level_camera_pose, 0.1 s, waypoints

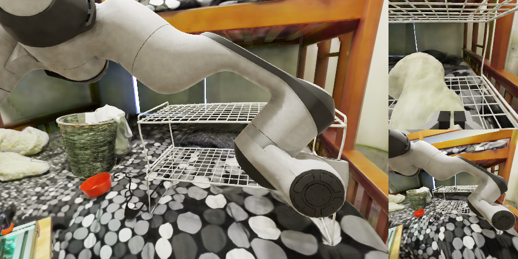R 246 256 494, 31 30 90, 95 0 -32, 3. Camera 491, -1 30 95, 100 4 0
R562564374531530590595500468003

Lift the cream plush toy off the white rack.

R556564366528532590595500470000
